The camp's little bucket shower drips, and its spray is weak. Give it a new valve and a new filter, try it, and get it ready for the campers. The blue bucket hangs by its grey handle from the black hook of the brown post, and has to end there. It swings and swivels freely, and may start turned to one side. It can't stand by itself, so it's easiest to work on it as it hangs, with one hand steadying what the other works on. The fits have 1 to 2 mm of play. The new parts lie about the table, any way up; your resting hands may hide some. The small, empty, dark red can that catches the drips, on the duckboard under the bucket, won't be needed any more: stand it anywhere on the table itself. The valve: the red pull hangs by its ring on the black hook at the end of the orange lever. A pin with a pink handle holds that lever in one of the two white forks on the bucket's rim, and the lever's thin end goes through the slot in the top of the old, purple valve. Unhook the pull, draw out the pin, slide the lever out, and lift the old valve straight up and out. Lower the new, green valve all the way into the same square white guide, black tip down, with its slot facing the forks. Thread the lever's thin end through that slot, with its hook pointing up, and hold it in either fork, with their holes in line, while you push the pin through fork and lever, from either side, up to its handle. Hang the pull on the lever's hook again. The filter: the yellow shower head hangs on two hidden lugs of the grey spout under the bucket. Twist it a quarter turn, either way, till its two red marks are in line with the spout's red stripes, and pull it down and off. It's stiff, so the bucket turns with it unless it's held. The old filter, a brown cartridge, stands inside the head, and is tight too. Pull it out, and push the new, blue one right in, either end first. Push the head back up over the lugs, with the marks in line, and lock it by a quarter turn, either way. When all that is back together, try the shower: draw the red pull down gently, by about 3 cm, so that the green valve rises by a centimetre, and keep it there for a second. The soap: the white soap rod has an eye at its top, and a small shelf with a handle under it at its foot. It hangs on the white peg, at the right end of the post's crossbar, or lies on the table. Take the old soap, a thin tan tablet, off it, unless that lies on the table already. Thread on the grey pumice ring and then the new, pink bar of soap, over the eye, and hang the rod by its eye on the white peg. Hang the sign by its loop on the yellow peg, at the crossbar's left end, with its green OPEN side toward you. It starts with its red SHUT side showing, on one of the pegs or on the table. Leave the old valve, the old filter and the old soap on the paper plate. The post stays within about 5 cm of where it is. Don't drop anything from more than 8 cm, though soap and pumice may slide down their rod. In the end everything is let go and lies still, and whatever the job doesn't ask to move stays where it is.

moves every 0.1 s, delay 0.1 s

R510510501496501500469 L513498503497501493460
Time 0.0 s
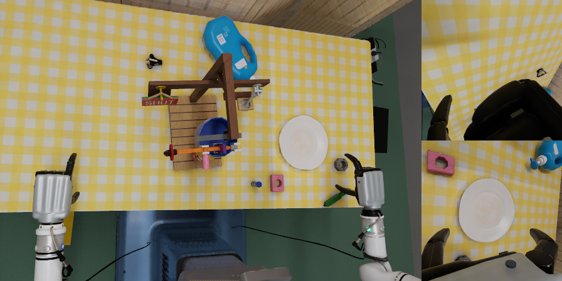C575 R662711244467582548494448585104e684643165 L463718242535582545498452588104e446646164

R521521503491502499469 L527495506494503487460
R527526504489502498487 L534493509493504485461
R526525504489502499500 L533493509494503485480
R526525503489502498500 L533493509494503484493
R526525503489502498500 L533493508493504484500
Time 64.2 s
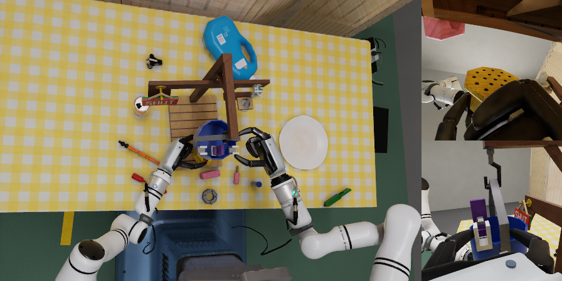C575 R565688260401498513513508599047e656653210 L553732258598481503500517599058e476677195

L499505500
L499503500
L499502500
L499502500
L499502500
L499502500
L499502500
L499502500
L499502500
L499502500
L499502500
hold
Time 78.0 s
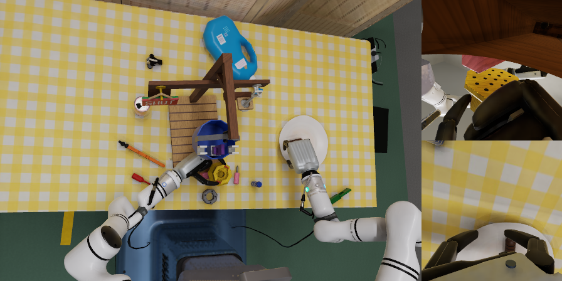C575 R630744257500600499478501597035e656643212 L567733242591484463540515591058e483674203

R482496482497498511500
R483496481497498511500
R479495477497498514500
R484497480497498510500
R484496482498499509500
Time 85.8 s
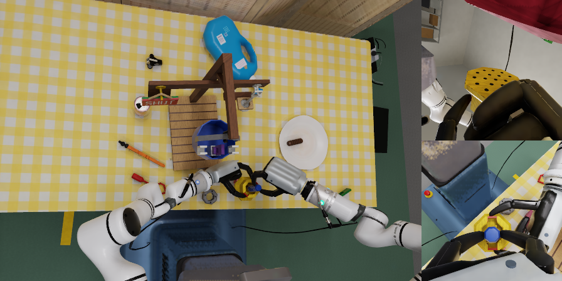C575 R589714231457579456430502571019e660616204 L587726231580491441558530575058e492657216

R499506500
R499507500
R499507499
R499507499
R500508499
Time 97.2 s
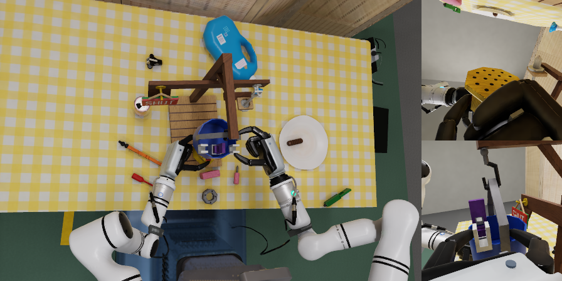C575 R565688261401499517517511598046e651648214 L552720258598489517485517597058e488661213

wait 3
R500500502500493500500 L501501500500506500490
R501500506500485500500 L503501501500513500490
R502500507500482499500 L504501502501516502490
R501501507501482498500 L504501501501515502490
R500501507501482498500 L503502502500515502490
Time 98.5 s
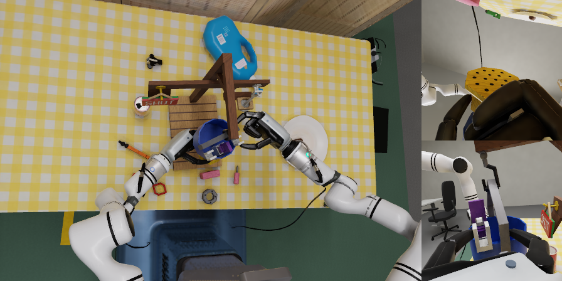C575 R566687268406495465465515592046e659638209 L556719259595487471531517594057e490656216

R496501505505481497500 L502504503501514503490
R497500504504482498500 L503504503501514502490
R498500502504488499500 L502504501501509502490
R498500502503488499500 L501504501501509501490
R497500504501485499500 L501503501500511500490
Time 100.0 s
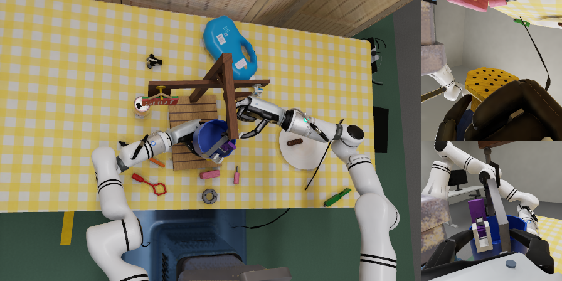C575 R564688272424499435435511575046e637649219 L557720262583490445556517581057e494672209

L499503499
L499503499
L499503500
L499502500
L499503500
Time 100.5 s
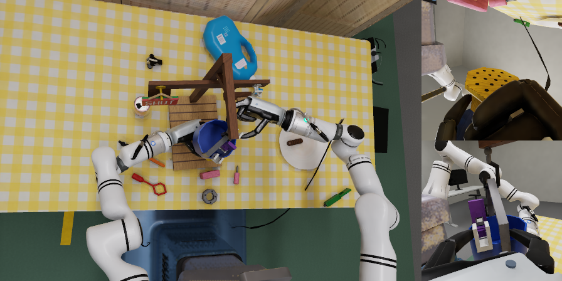C575 R564688272425499434435511575046e637649219 L557720262583490445556517581057e494672209

L499503500
L499503500
L499503500
L499503500
L499503499499499500525
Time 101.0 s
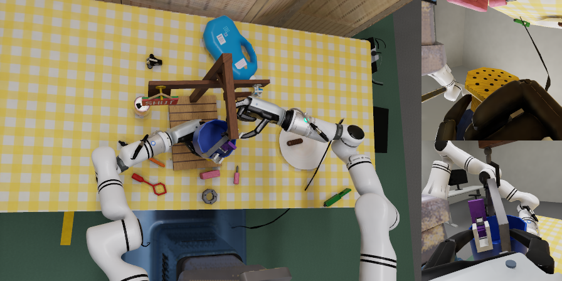C575 R564688272425499434435511575046e638649219 L558720262583490445556517581057e494672209

L499503499499499500525
L499502500500500501519
L500501501500500501506
hold
L499502500
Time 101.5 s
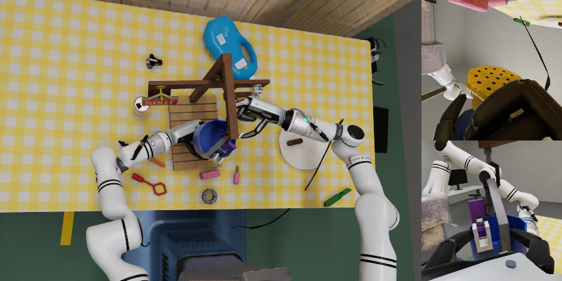C575 R564688272425499434435511575046e638649219 L557720261583489446555517581070e494671210

L499502501
L496503502500496501500
L492504503500491500500
L489501505498489499500
L488500506498489500500
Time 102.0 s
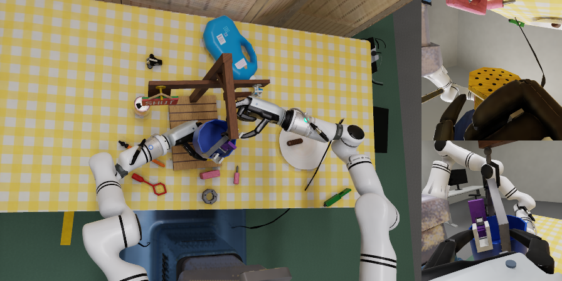C575 R564688272425499434435511575046e639648219 L555721262587490452550516585070e493666212

R502500497500507500500 L486502505499489500500
R504500494500514500500 L485502504499489500500
R505500492497517500500 L481503503499489500500
R504500492497518500500 L478503503499489500500
R503500492498517500500 L474503502499492500500
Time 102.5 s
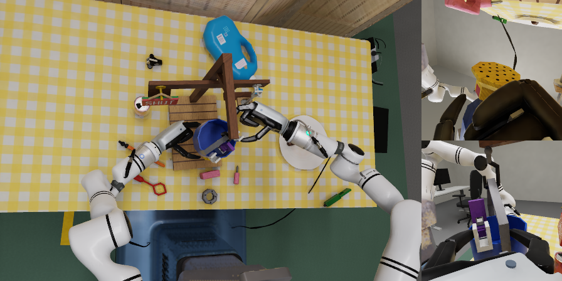C575 R565688270412501452452509587046e652638214 L547721264595490470531516594070e488660214

R503500492497515501500 L475502501499496500500
R502500494497511501500 L480503500
R501500496497509501500 L484503499
R501500497498508501500 L486503499
R500501496497507502500 L487503499
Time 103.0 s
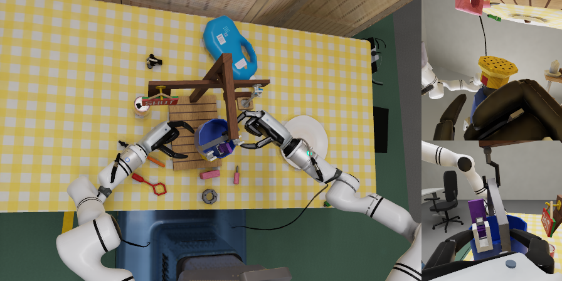C575 R566688267405501470470510595046e663639206 L538721264596488473528516595070e483660211

R500500497497505502500 L489503499
R501500498498505502500 L490503498
R501500498500505501500 L491503499
R501500499499503501500 L494504499
R501500497499507501500 L497504499
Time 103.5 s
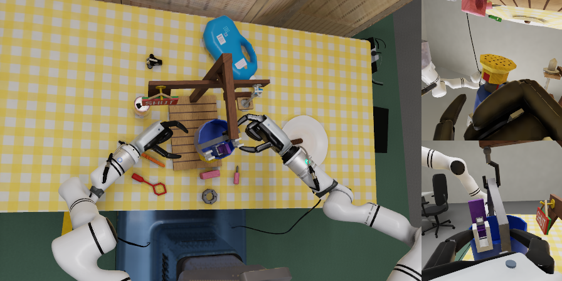C575 R566688266403500477477511597046e665641205 L534721264596489474528516595070e481661210

R501500495500513501500 L499504498
R500500495497511502500 L499503498
R500500498497505502500 L499503498
L499503499
L499502499
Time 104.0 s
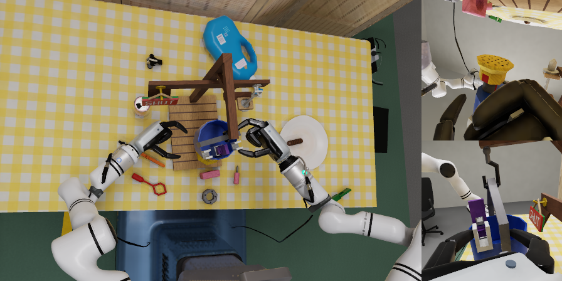C575 R566688264401499489489512599046e664641206 L534721264596489473528516595071e481661210

L499502499
L499502499
L499502499
L499502499
L499502500
L499502500
L499502499
L499502499
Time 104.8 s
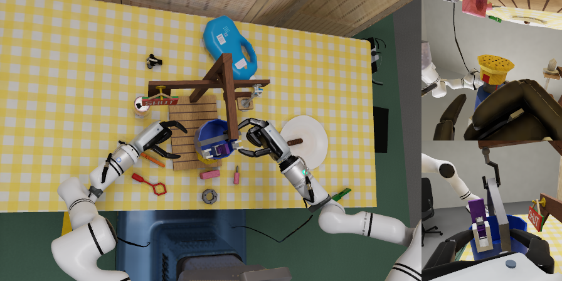C575 R566688264401499489489512599046e664641206 L534721264596489473528516595071e481661210

L499502499
L499502499
L499502499
R500500500500500500526 L499502499
R500500500500500500526 L499502499
R500500499501500500514 L499502499
R499500499500500500505
hold
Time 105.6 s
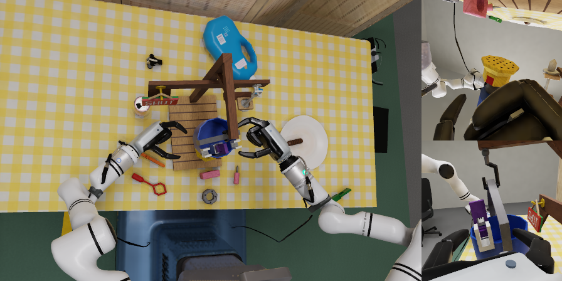C575 R567688264401498490490511599060e664641205 L534721264596489473528517595071e481661210

hold
hold
R514501502
R528501505500501499500
R534505517499507496500
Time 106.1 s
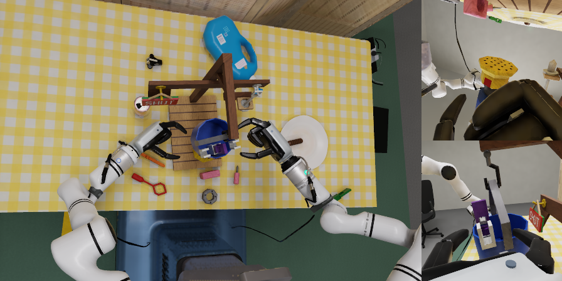C575 R570688265401498490490512599060e665640204 L533722264596489474528517595071e481661210

R528505523497510496500
R522504521497510497500
R521504523497510497500
R522505526496512497500
R520504524497511497500
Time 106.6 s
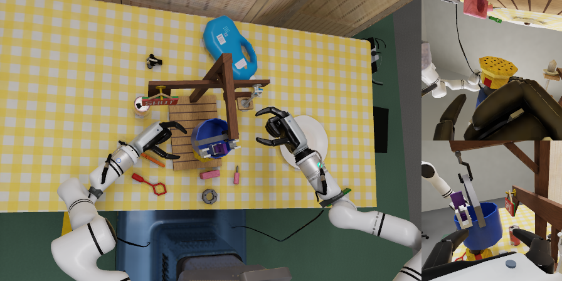C575 R583690277400504509509518598060e665635204 L533722264596489474528517595071e481661210

R521506524497511497500
R522508526496513496500
R519507522497511497500
R516511520498512498500
R518518523498516498500
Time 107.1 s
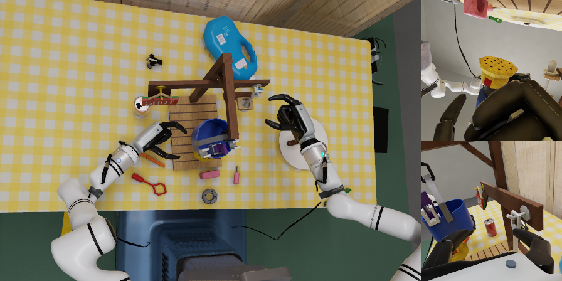C575 R593694289405511529530522593060e660633209 L533722264596489474528517595071e481661210

R511513515499511499500
R505519509502511501500
R503530509503515502500
R499524503501510502500
R495521499504508502500
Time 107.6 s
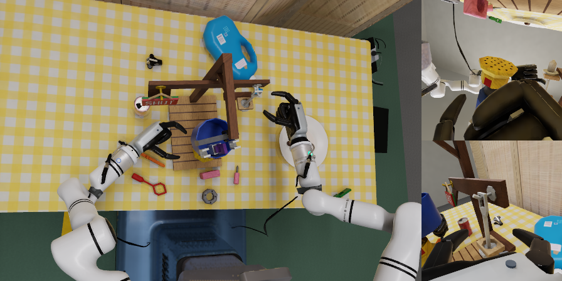C575 R596704294413509548548522585060e652645214 L533722264596489474528517595071e481661210

R493525498507509503500
R489532492505508504500
R495519496503505501500
R497514497503505501500
R497513497504505501500
